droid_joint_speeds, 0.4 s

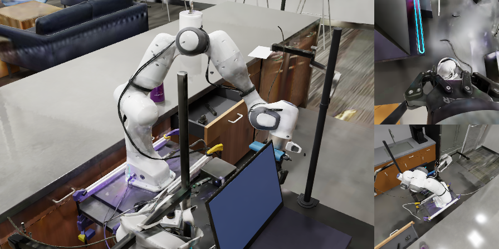R joints -110 35 -43 -121 2 134 -53, 184 -501 -7, -41 -1 -91, 15 99 -7, 67. Camera -980 -1005 1029, 68 52 -52, 61 -79 0

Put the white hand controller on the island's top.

[0.00, -0.01, 0.00, 0.00, -0.01, 0.00, 0.00, 0.23]
